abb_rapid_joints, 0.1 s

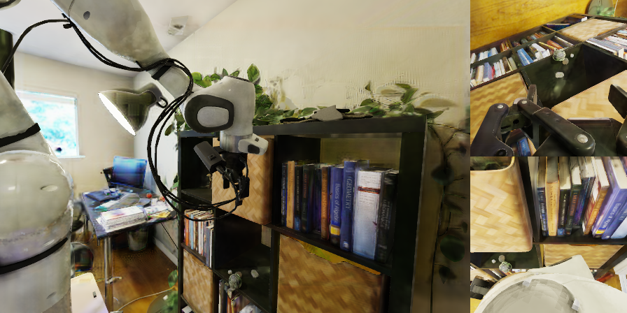R joints 0 -25 -13 -152 20 137 -7, 435 -43 486, 23 28 -93, 29 89 34, 88. Camera 16 -450 653, 72 69 -7, 69 -73 2
MoveAbsJ [-0.2,-24.8,-12.9,-151.6,19.6,137.1,-6.7], vmax, fine, tool0;
g_MoveTo 87.7;

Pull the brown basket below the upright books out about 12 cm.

MoveAbsJ [3.7,-17.0,-22.8,-153.1,39.9,150.3,-19.5], vmax, fine, tool0;
